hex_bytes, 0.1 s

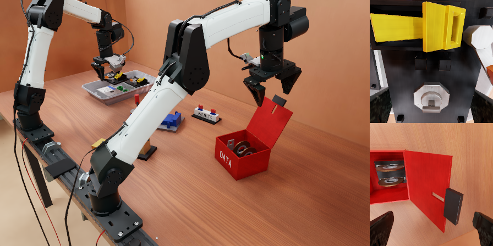R 245 309 695, 21 97 10, 88 -23 41, 91. L -334 418 1159, 0 100 4, -65 3 -76, 78. Camera 521, 0 50 87, 100 0 0

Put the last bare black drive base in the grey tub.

8008008008008008000117B681C8727E080E82098D
